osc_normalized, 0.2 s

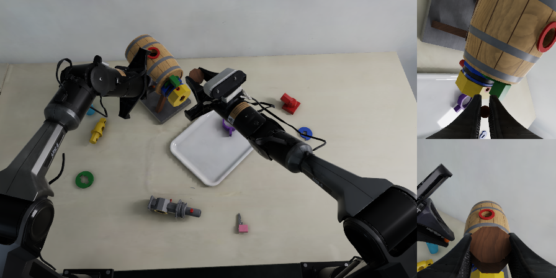R 435 14 296, 76 64 -8, 64 -77 -1, 33. L 458 131 239, 52 -35 -78, 68 -38 63, 9. Camera 2 -4 857, 44 -1 -90, -3 -100 0

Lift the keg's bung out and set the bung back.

[0.005, -0.012, -0.006, -0.003, 0.000, -0.005, 0.61, 0.067, 0.002, 0.023, 0.157, -0.091, -0.125, 1.00]
